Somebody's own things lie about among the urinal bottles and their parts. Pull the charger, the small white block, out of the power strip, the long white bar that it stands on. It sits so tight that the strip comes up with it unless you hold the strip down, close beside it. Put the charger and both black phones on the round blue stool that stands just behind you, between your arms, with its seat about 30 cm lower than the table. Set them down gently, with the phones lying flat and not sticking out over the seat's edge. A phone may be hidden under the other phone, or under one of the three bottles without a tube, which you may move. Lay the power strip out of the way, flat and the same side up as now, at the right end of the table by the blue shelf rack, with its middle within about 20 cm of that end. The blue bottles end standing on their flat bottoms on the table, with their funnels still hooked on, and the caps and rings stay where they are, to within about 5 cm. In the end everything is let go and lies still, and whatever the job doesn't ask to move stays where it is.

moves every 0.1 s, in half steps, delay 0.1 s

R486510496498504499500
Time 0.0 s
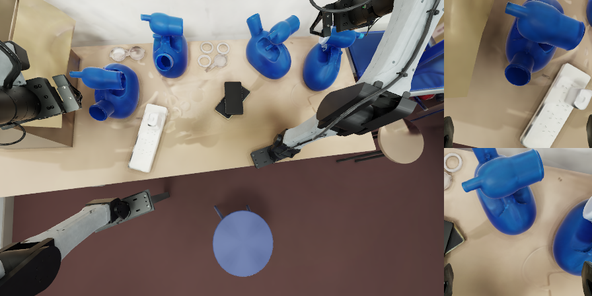C578 R589603361481587545594504533098 L415602297481587545595505531098

R472520490494506498500
R444540479488514499500
R426546468488520497500
R409560459489528495500
R404572458491534494500
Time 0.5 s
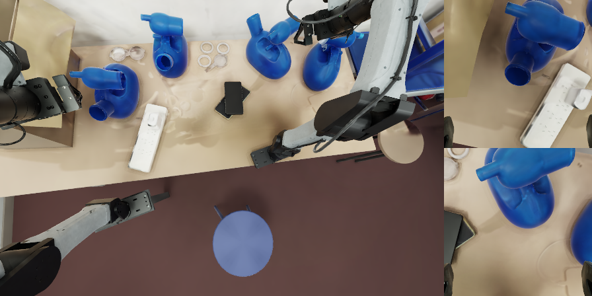C578 R578612358482591537595506531098 L415602297481587545595505531098

R405582462495536495500
R409586467502536494500
R412586474505538495500
R409584478509536496500
R406582481511538499500
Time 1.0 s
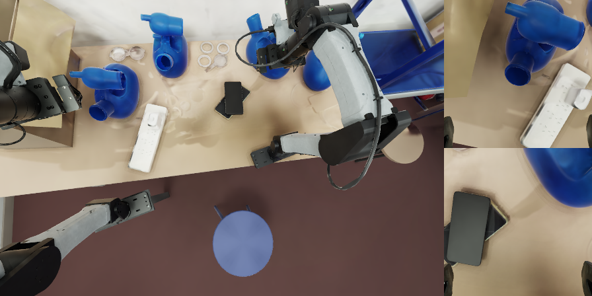C578 R555633345490595529597503523098 L415602297481587545595505531098

R405584483512538501500
R415572485512536503500
R424568490509534505500
R445550498509530505500
R459536499508526502500
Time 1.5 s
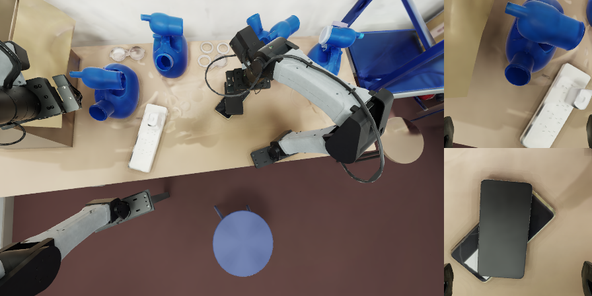C578 R536650337495595530599502512098 L415602297481587545595505531098

R480516505508520502500
R494506507506516500500
R504502507506512500500
R507502504505508497500
R508502502503504497500
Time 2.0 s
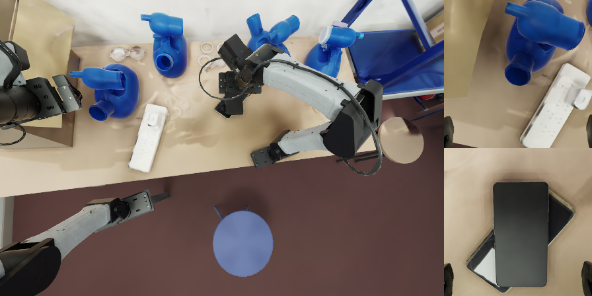C578 R531653337495594533600504504098 L415602297481587545595505531098

R508502500
R506500500
R504500499
hold
hold
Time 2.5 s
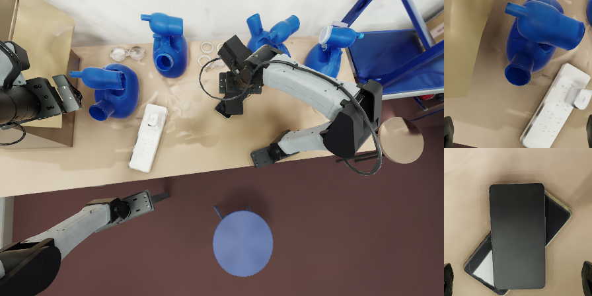C578 R532653337497594534600503502098 L415602297481587545595505531098

hold
R501520502
R501540504
R499572510
R495592519500496500500
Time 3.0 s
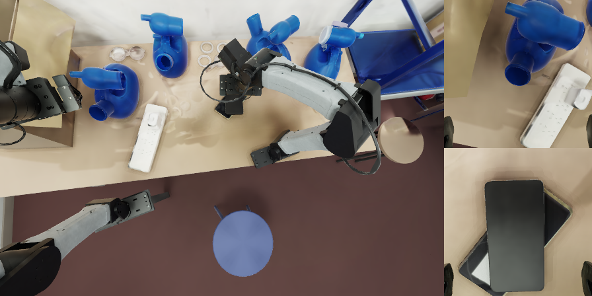C578 R532657337498594533600502502098 L415602297481587545595505531098

R490594520
R487582524505496505500
R485554525508498508500
R485536525508498508500
R486516523506498508500
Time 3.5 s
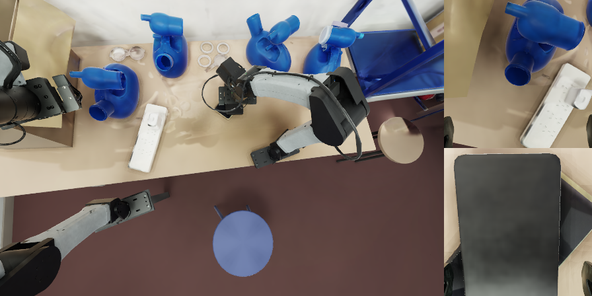C578 R533674336500595531600499503098 L415602297481587545595505531098

R491508518505498505500
R494504513
R500504508
R502504507
R503504505
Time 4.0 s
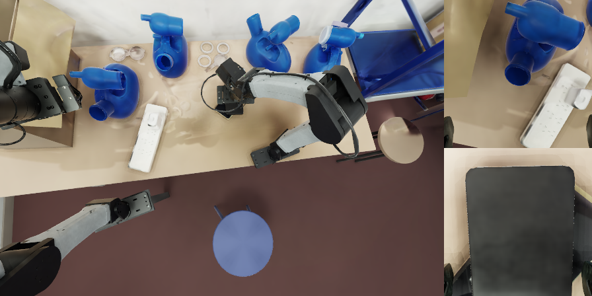C578 R531675338497594534600502503098 L415602297481587545595505531098

R501504502
hold
hold
hold
hold
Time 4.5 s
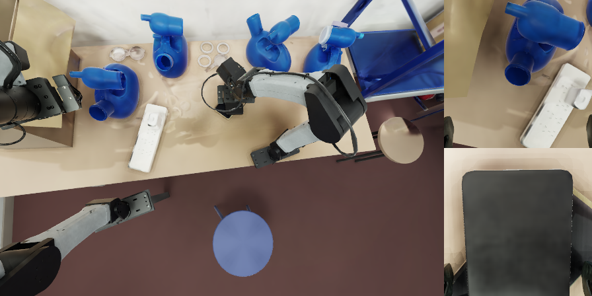C578 R532676339497594534600502504098 L415602297481587545595505531098

R498502499499500502460
R500500500499500502460
R500500500500500500460
R500500500500500500460
R500500500500500500460
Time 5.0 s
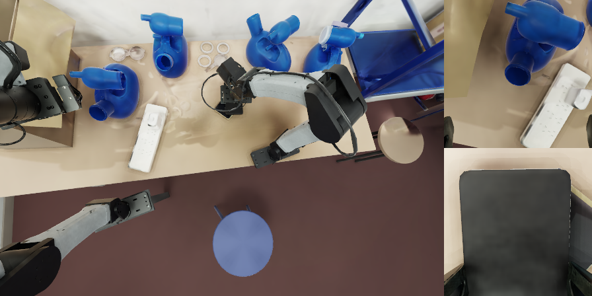C578 R532676339497594534600502504075 L415602297481587545595505531098

R500500500500500500460
R500486500
R500472500
R500448500
R498424501
R494416507
R493420511507502504490
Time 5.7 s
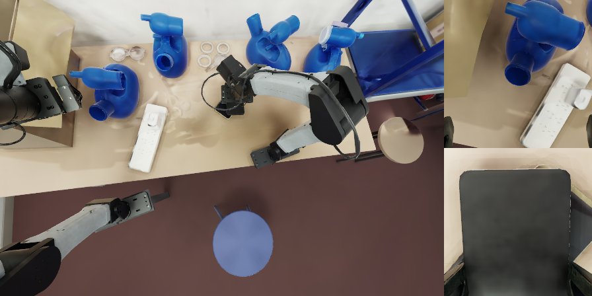C578 R532672338498595531600501504075 L415602297481587545595505531098

R498444508
R501464502
R499472504
R495470509505500503490
R493470512507500506490
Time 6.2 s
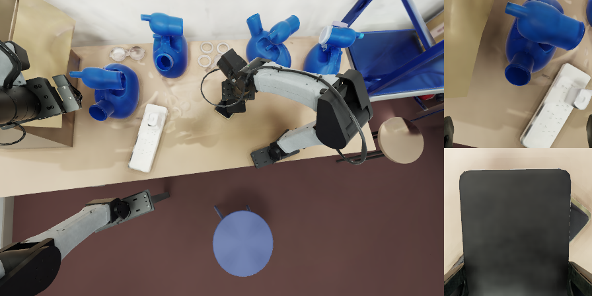C578 R533667337499595530600500504075 L415602297481587545595505531098

R493468512509500506490
R491472512509500505490
R494480509507500504490
R497492505
hold
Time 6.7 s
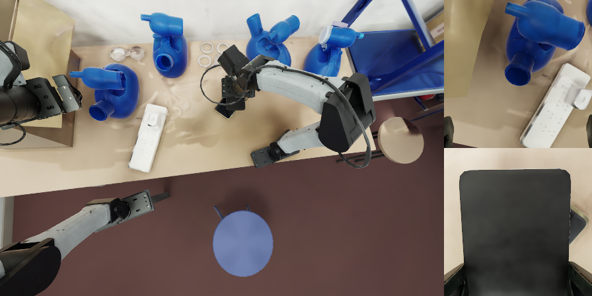C578 R532664339496594533600503504075 L415602297481587545595505531098

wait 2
R494500484501494498490
R488502466501486496490
R481504424501470496490
R481512391500458494490
R488518358498446491490
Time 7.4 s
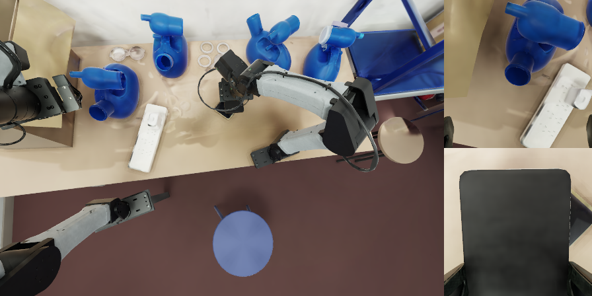C578 R528662333492593535599503514075 L415602297481587545595505531098

R493520343499438489490
R494516337501432490490
R497514335500432492490
R497510340500436494490
R498510344499438496490
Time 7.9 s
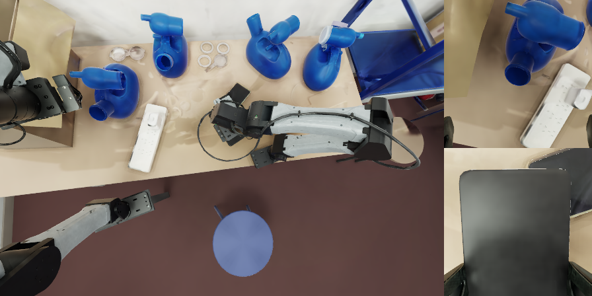C578 R521662302476593528580502560075 L415602297481587545595505531098

R502518347500440494490
R503526350502442494490
R504540352502446492490
R502548354504448493490
R498554354503450497490
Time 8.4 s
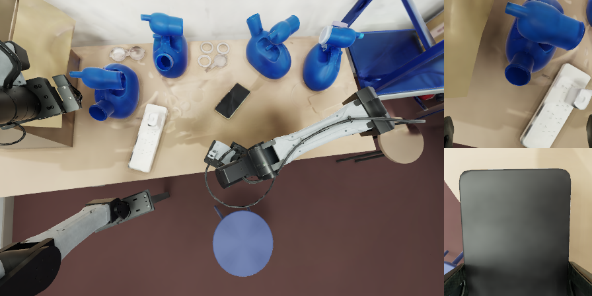C578 R519665269468594514540500592075 L415602297481587545595505531098

R494554351500452500490
R495564350497450503490
R499574351497448503490
R505590356495446503490
R511600360495442503490
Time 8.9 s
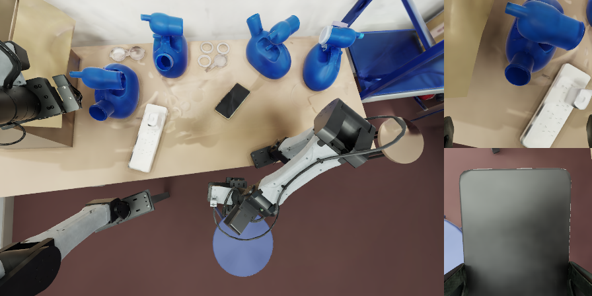C578 R520678240468595504502496600075 L415602297481587545595505531098

R514610363493438502490
R516614363491434502490
R517620366487432501490
R519624368487430501490
R524630372485430500490
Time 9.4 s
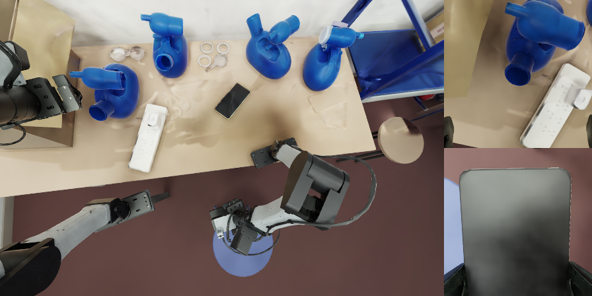C578 R522701217470595493463495593075 L415602297481587545595505531098

R527632375486428498490
R534634381486430498490
R539634384488432497490
R543630400490438497490
R546626413491444495490
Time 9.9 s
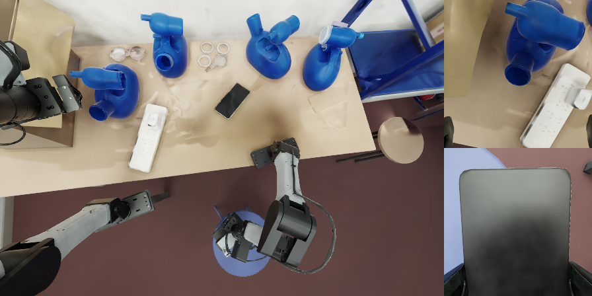C578 R525728193477595478430499571075 L415602297481587545595505531098

R535610445495458497490
R527600470497472495490
R519578491499484496490
R517562498500490494490
R519546505500492494490
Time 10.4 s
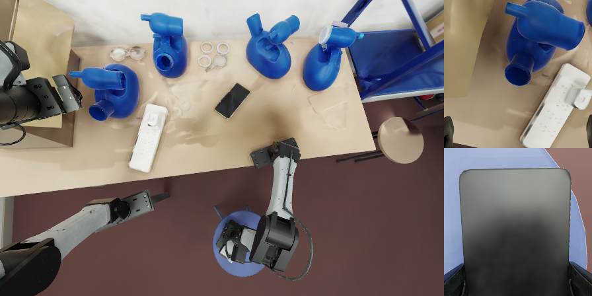C578 R527745182481594471417501556075 L415602297481587545595505531098

R519538507500494494490
R520530511500494494490
R519528513500494494490
R521526516502494494490
R521526516502496494490
